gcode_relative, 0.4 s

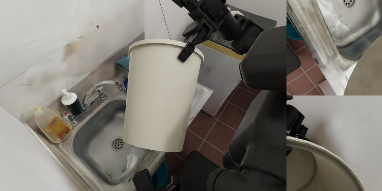R 306 -19 575, -7 94 -34, 63 -22 -74, 6. L 170 250 234, 35 -57 -75, -54 -77 34, 107. Camera 142 368 933, 37 -45 -81, -78 -63 -1

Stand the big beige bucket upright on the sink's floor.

T1 G91 G1 X-4.5 Y18.4 Z-3.0 A-9.9 B-8.8 C3.9 S0.0
T2 G91 G1 X0.0 Y0.0 Z0.0 A0.0 B0.0 C0.0 S106.4
